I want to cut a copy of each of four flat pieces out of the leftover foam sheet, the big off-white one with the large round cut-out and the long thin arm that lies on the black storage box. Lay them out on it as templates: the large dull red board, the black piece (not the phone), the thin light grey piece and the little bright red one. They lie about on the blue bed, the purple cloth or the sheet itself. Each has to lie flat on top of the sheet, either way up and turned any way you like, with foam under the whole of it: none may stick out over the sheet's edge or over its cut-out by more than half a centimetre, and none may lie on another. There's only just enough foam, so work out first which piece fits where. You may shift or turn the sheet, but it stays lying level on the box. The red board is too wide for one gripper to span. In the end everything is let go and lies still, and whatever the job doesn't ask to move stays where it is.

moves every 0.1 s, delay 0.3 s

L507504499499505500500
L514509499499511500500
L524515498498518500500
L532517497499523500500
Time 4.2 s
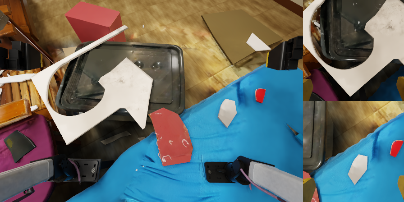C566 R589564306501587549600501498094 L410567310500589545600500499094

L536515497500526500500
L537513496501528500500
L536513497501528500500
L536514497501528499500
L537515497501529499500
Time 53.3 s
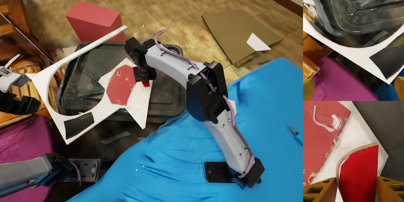C566 R490640343494597522598501519043 L382609296508597524597498475089

hold
R500502499
R500502499
R500502499
R500502499
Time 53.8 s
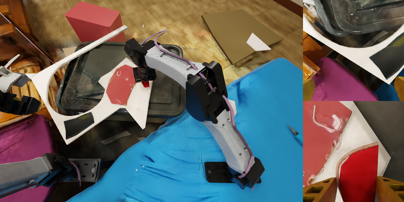C566 R490640344494597523598501519043 L382609296508597524597498475089

hold
hold
hold
hold
hold
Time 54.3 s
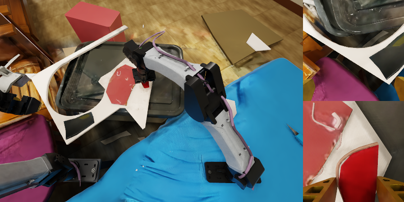C566 R490641343496597524598499519043 L382609296508597524597498475089

R499506500
R498513499500499500490
R498516499
R498516499
R498511500
R497505501
R497501501
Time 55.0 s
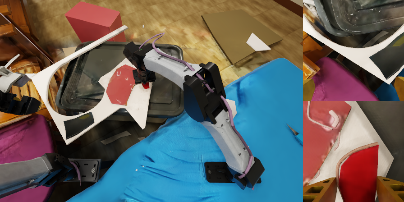C566 R490645343497597523598498519043 L382609296508597524597498475089

R498500501
hold
hold
R499501500500499501514
R499501499500499501514
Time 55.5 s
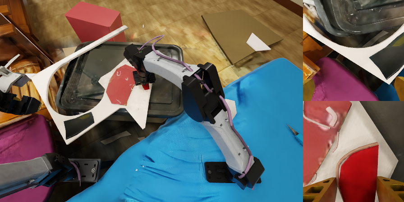C566 R490646343497597524598499519043 L382609296508597524597498475089

R499500499500499500512
R499498500
R498496501
R498496501
R498496501
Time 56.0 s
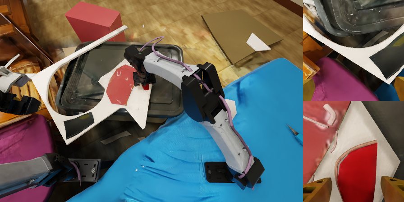C566 R490647343497597523598499519055 L382609296508597524597498475089

R499496501
R499481501
R500467500
R515452495499504501500
R532445488498508500500
R544454481497511500508
R549463480497513501508
R549476483498514502500
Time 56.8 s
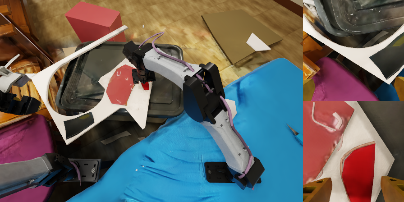C566 R491640341498597523598498520055 L382609296508597524597498475089

R534487490499511503500
R531492490499511503500
R530491489500511504500
R538489484500513504500
R530485490501511504500
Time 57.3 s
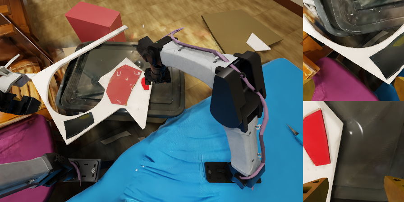C566 R508633334503598517600496508063 L382609296508597524597498475089

R530484492502511505508
R531487490502511505508
R539492482499513503505
R532491487499511503500
R531490489500511503505
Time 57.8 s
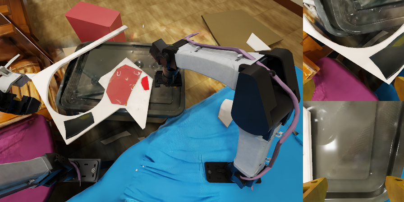C566 R521633328503599515600497497070 L382609296508597524597498475089

R532492486500511504505
R539493481499512503500
R532492485499511503500
R531491487500510503505
R532493484499510503505
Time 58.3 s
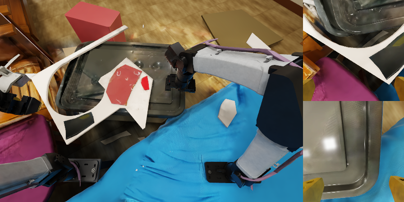C566 R536632321505599511599497486075 L382609296508597524597498475089

R539495479498511503500
R532494483499510503500
R532494483499509503500
R532495482499509503500
R539496478498510503500
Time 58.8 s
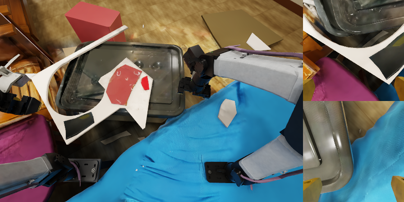C566 R550632315505600508596497473079 L382609296508597524597498475089

R531496482499508502500
R530495482499507502509
R531496480498507502509
R538497476497509503505
R532497480498508502500
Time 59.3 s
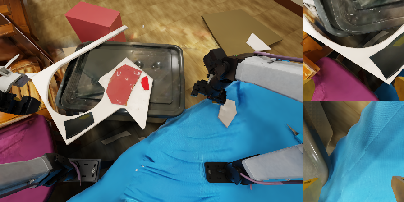C566 R562631310504600506593498462083 L382609296508597524597498475089

R530497478497507503500
R527498478497506503500
R528498477497506503500
R526498478497505502500
R518498481497503502500
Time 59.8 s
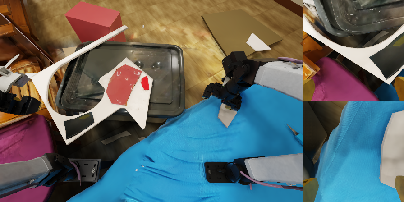C566 R575631305502600504588500452088 L382609296508597524597498475089

R513501483497502502506
R510503484498502502506
R508503485498502502500
R507503488499502502500
R507502491500502502500
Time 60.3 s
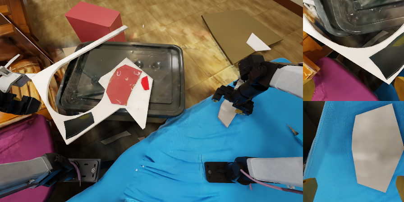C566 R584631301502600501585499447093 L382609296508597524597498475089

R507502491500503502500
R507502490500503502500
R505502491
R502501493
R500500494
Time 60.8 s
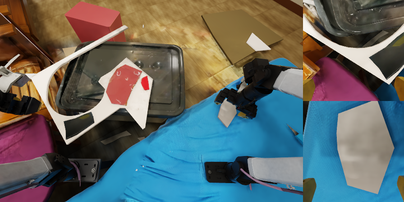C566 R587633298501600499583499445093 L382609296508597524597498475089

R499499495
R499499494
R499499494
R500499495
R500498497
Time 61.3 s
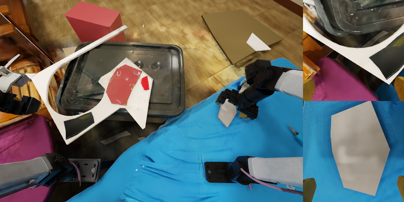C566 R588633298501600499583499444093 L382609296508597524597498475089

R500499498
R499500498
R499500498
hold
R502509497
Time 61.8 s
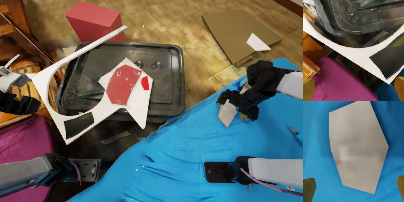C566 R588633297500600500583500444093 L382609296508597524597498475089

R503518495
R503523497
R503524502
R502520507
R502516507
R502511506
